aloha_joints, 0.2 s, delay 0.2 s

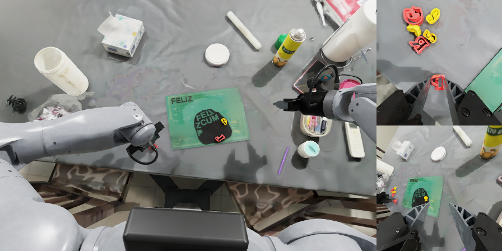R joints 50 -8 -75 -104 101 38 16, 388 -281 163, 31 51 -80, 31 -85 -42, 41. L joints 32 -35 7 -119 -156 -24 70, 259 145 24, -1 0 -100, 71 -71 -1, 29. Camera 103 0 825, 28 2 -96, 5 -100 0
[0.550, -0.617, 0.114, -2.071, -2.725, -0.415, 1.225, 0.35, 0.872, -0.132, -1.316, -1.823, 1.767, 0.655, 0.282, 0.49]

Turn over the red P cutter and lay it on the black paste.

[0.545, -0.291, -0.036, -2.211, -2.956, -0.020, 0.886, 0.26, 0.731, -0.168, -1.290, -1.893, 1.673, 0.323, 0.565, 0.50]
